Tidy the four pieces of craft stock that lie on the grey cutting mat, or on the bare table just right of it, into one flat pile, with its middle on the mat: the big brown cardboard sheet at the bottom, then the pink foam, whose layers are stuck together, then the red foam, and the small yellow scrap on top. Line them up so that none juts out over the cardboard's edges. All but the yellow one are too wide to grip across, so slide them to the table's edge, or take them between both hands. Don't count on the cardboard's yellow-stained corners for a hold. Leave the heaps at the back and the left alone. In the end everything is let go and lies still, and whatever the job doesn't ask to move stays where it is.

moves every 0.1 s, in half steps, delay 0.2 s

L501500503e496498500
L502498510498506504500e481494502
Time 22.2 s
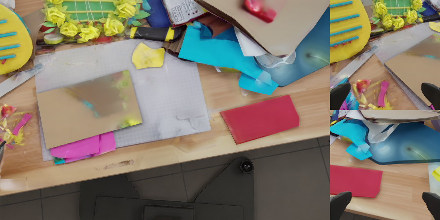C576 R598690281467558574592502540083e571667174 L398690281531558575592499462083e427667172

L506498516497512505500e462488504
L507500523496516509500e448480506
L510504529493520510500e434472513
L517506535492524512500e422464518
L519510534489526514500e417454524
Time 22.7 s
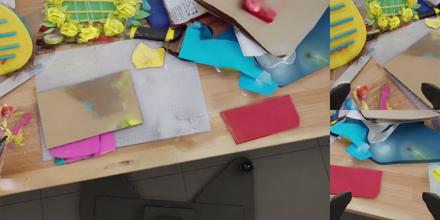C576 R598690281467558574592502540083e571667174 L399689285535561571588503453083e419663174

L525514532488530516500e413446533
L525522530485530517500e413438542
L525530526482530518500e417432553
L528534520481532520500e421426562
L524538514479532521500e430422571
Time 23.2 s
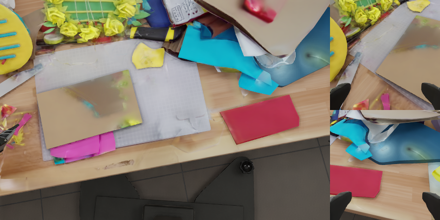C576 R598690281467558574592502540083e571667174 L406692295542573554572509431083e397650183

L521542508478530523500e440422578
L513544504480528524500e453424579
L510544498481526522500e465426581
L504542495481522522500e475430579
L499540493481520522500e485438577
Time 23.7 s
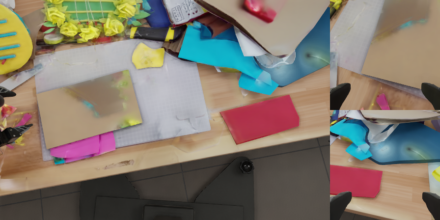C576 R598690281467558574592502540083e571667174 L411702298537589528548507413083e381630203

L493534492483518521500e493446570
L490524497490516517500e499454562
L494524495489514513500e502464550
L494518495492508512500e503472539
L493506501497504507500e503484521
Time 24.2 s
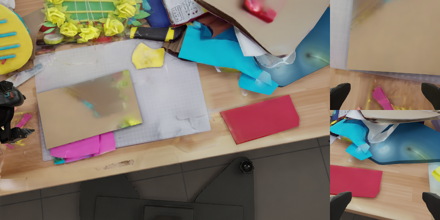C576 R598690281467558574592502540083e571667174 L411710297524597509531501405083e378616220

Le501494507
hold
hold
hold
hold
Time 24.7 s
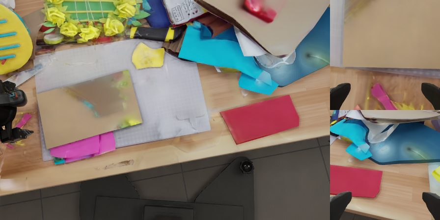C576 R598690281467558574592502540083e571667174 L410712297520598506528500404083e378612225

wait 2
R496502503e499502502
R489504510500498504500e499506506
R474508521503496508500e499512515
R459514534503492512500e498518523
R443516544505490518500e496524531
R430516553506488520500e494528539
R416516559506484520500e493530548
R401512568505482522500e491532556
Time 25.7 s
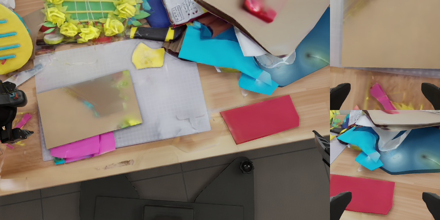C576 R588693289456552573588510545083e571671180 L410712297520598506528500404083e378612225

R383506572506478525500e492532563
R369500574507474523500e490530571
R356494573505470522500e489528577
R344484569506466520500e490526584
R334476562507462519500e488520590
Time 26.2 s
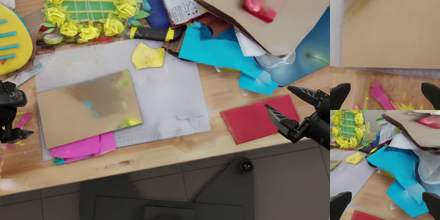C576 R559695306433538564574525562083e569679195 L410712297520598506528500404083e378612225

R326470552505460513500e486514593
R323466539505456509500e486508598
R322464523506454505500e485502599
R327466510505454498500e485494599
R332470494506454492500e485486599
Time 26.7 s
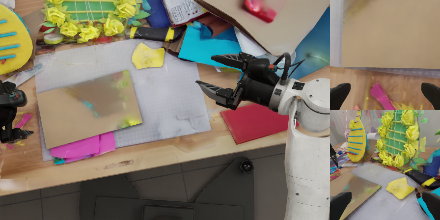C576 R516689319411526537544529585083e566683219 L410712297520598506528500404083e378612225

R344478482508454488500e485478599
R360490472509454482500e484470597
R379504466510456476500e485464595
R397514461510460469500e486458589
R420528464512464466500e489452583
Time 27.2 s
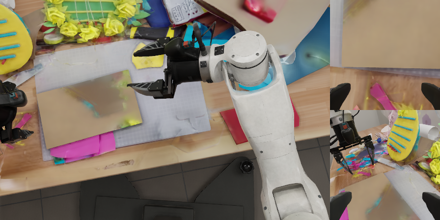C576 R476684315406535500508521597083e562678244 L410712297520598506528500404083e378612225

R441538469514466462500e489448579
R464550478515470460500e488444572
R484554488516474459500e488444565
R506556501516480457500e490442557
R522554510518484458500e493442552
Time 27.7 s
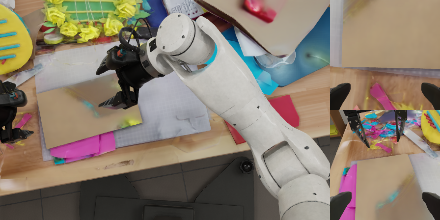C576 R459694307426564480483512598083e559665264 L410712297520598506528500404083e378612225

R534552521517486460500e493442546
R544546532516488461500e492444540
R550536540517492464500e492448534
R552530540516494468500e496454527
R552524540514496471500e496458522
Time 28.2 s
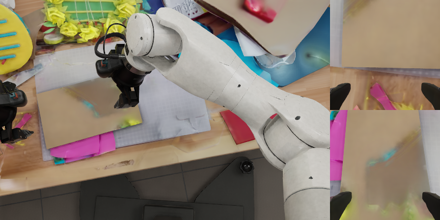C576 R467707312457589483474506596083e557651276 L410712297520598506528500404083e378612225

R547516536514498476500e498464517
R538510532511500481500e498472513
R530506526509500486500e498480508
R519502516504500491500e499488506
R508500506e499494502
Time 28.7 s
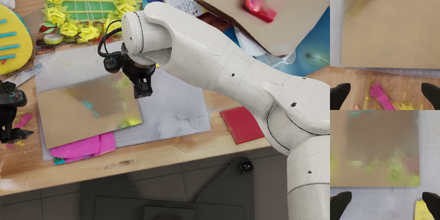C576 R478712321477597493472501596083e556642281 L410712297520598506528500404083e378612225

hold
hold
hold
hold
R498510499500502500467 L504510500500500500487
R496518498500502500467 L506518501500500500487
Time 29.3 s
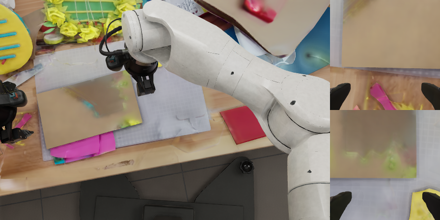C576 R480712322480598494472500596083e556641281 L410712297520598506528500404083e378612226

R497518496500502500481 L503516499500500500493
R497516496 L503514499
R497516496 L504516502500498500500
R497516496 L504516500
R498512499 L503510499
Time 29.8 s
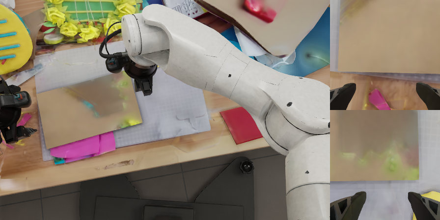C576 R479715322480598494473500596050e555642281 L412715297521598506529500404071e379611228

R498510499500502500500e501494503 L502510501
R498512499e501494503 L504512502
R500510500 L502510501501498503500
R498510499 L502508501
R497510496500502500500 L504508500
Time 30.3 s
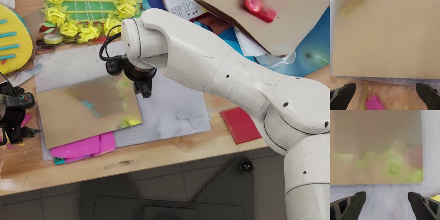C576 R479718321480598495474500597050e554643281 L412718297520598506529500404071e379610231

R497510496 L504508500
R497508496 L502508501
R498508499 L501508503
R498510499 L501508503
R498510499 L499506502
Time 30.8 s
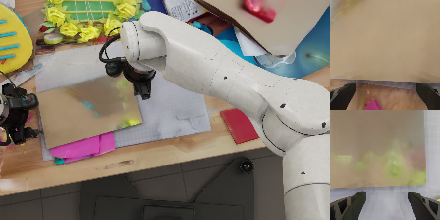C576 R479720321480598495475500597050e554643280 L413720297519598506530500405071e380610233

R498508499 L500506500
R498508499 L502506501
R496508498 L502506501
R498508499 L499508502
R498508499 L499508502
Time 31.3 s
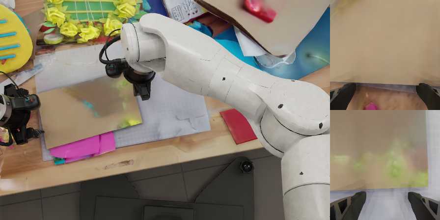C576 R478722321480598495476500597050e553644280 L414722297519598506530500405071e380610235

R498508499 L499506502
R498508499 L499504502
R500504500
hold
hold
